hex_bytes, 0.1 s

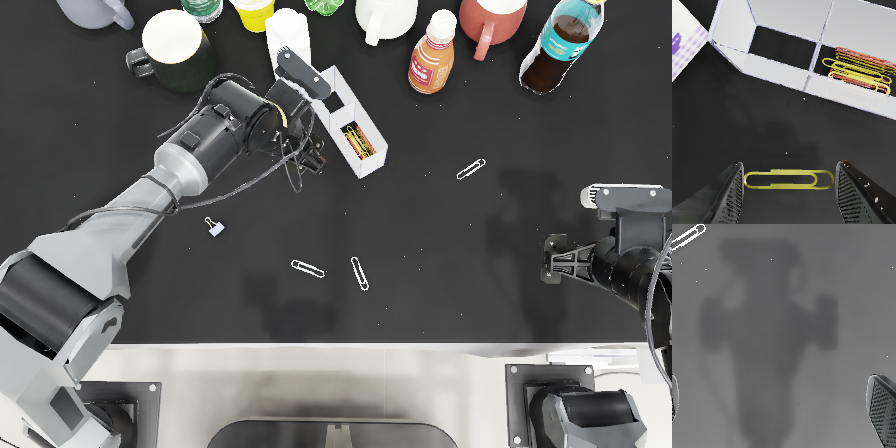R 303 742 153, 1 91 41, 100 -1 0, 98. L -56 815 320, 21 94 26, 74 2 -67, 48. Camera 893, 0 97 24, 100 0 0

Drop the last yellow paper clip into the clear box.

8008008008008008000118768467B07F78148618CF
